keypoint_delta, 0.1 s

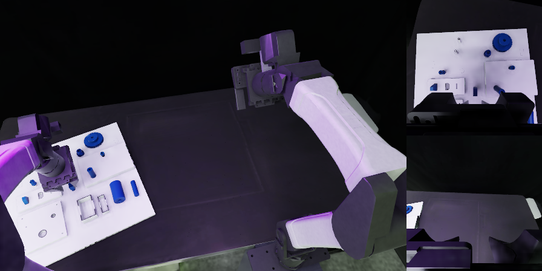R 130 497 517, -19 67 71, 97 1 25, 73. L -371 663 357, -19 91 36, 90 1 43, 32. Camera 719, 0 78 63, 100 0 0

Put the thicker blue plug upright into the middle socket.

R500500500496500499504500501 L501493499504499505495499503
